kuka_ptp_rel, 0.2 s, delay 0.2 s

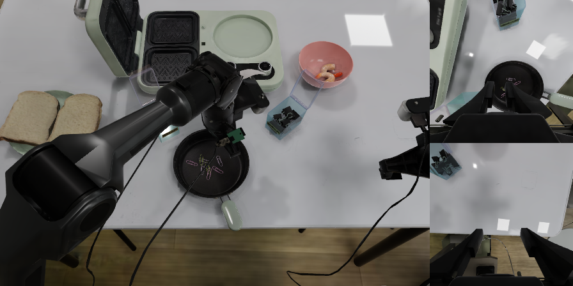R joints -12 73 -51 0 58 -16, 251 -338 141, 22 -6 -97, 8 -99 8, 70. L joints -43 122 -102 2 66 26, 359 -1 83, 15 -4 -99, -91 -40 -12, 19. Camera 17 10 680, 47 0 -88, -1 -100 0

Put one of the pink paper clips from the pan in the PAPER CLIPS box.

R: GRIP(70.3)
L: PTP_REL {A1 0.89, A2 -1.23, A3 2.80, A4 -0.20, A5 -0.02, A6 8.23}
L: GRIP(19.8)
